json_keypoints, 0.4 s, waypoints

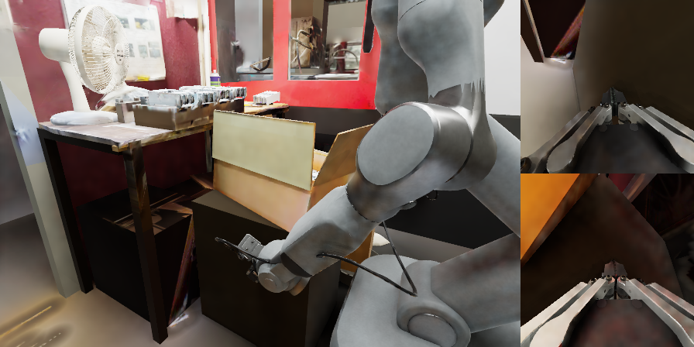R 238 -198 390, 80 53 -28, 12 -61 -79, 0. L 326 144 338, 53 -57 -63, -24 -81 53, 0. Camera -39 734 885, 48 -81 -34, -86 -51 0
{"right": {"points": [141.2, -260.8, 423.7, 236.4, -191.7, 397.7, 238.8, -203.8, 382.0]}, "left": {"points": [263.1, 211.8, 413.6, 323.9, 135.5, 343.1, 328.7, 151.7, 332.5]}}

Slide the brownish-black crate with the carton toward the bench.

{"right": {"points": [136.3, -264.4, 424.6, 232.1, -196.4, 398.4, 234.4, -208.6, 382.7]}, "left": {"points": [263.9, 186.5, 415.0, 323.0, 106.3, 347.3, 328.0, 122.0, 336.0]}}
